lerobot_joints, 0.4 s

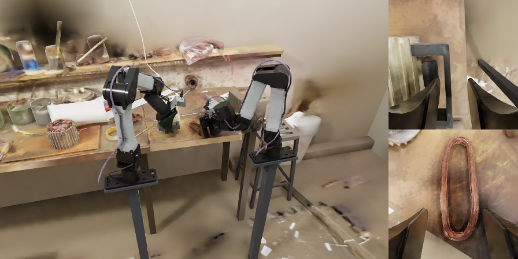R joints 57 91 15 49 27 13, 238 -67 29, 81 43 -40, 47 -88 0, 68. L joints -28 91 59 -44 33 62, 237 107 76, -8 -58 -81, -100 9 3, 33. Camera -859 257 817, 80 -19 -57, -24 -97 0
{"right_j1.pos": 57.4, "right_j2.pos": 91.3, "right_j3.pos": 15.4, "right_j4.pos": 49.3, "right_j5.pos": 26.6, "right_j6.pos": 13.1, "right_grip.pos": 78, "left_j1.pos": -28.2, "left_j2.pos": 91.1, "left_j3.pos": 58.8, "left_j4.pos": -43.6, "left_j5.pos": 33.5, "left_j6.pos": 62.2, "left_grip.pos": 38}

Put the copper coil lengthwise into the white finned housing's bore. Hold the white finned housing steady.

{"right_j1.pos": 56.7, "right_j2.pos": 92.9, "right_j3.pos": 13.7, "right_j4.pos": 51.3, "right_j5.pos": 24.6, "right_j6.pos": 11.6, "right_grip.pos": 78, "left_j1.pos": -28.1, "left_j2.pos": 90.9, "left_j3.pos": 58.6, "left_j4.pos": -42.3, "left_j5.pos": 31.4, "left_j6.pos": 60.6, "left_grip.pos": 37}
